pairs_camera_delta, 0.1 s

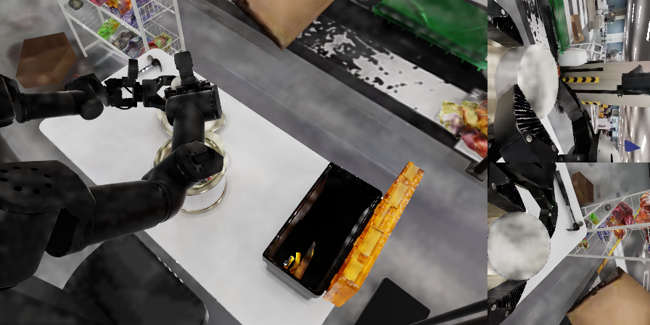R -198 -258 1175, -25 -35 90, 95 -25 17, 95. L -191 -241 1200, 95 -6 31, 22 82 -52, 96. Camera 1024, 0 -53 -85

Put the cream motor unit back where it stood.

R: position x=+1 y=-1 z=+5 rotation rx=+0.6 ry=+0.0 rz=+0.2 grip=-40 | L: position x=+1 y=+1 z=+5 rotation rx=+0.4 ry=+0.4 rz=-0.1 grip=-40
